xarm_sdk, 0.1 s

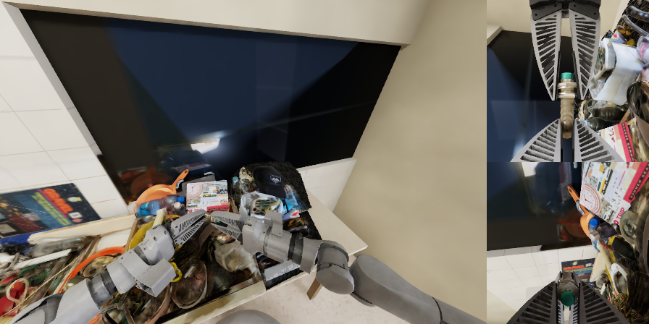R 357 118 313, 43 90 -8, -12 -3 -99, 26. L 373 167 311, 79 -60 -9, -12 0 -99, 13. Base. Camera 51 24 711, 86 0 -50, 0 -100 0
right.set_servo_cartesian([356.8, 117.7, 313.0, -94.7, 5.1, -25.9])
right.set_gripper_position(182)
left.set_servo_cartesian([372.9, 166.6, 310.9, -95.2, -4.1, -126.8])
left.set_gripper_position(93)
base.move(0.0, 0.0, 0.0)

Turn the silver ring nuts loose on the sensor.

right.set_servo_cartesian([356.0, 117.8, 313.8, -93.7, -22.4, -23.6])
right.set_gripper_position(145)
left.set_servo_cartesian([372.8, 166.4, 311.0, -95.2, -4.2, -126.8])
left.set_gripper_position(0)
base.move(-0.1, 0.0, 0.0)
